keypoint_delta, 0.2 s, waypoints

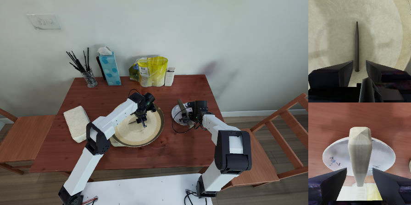R 218 750 497, -14 80 58, -97 1 -24, 48. L -97 742 479, -14 96 25, -38 -28 88, 24. Camera 831, 0 77 63, 100 0 0

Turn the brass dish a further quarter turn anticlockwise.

R489471486500499498508497506 L483480507508503499515503492
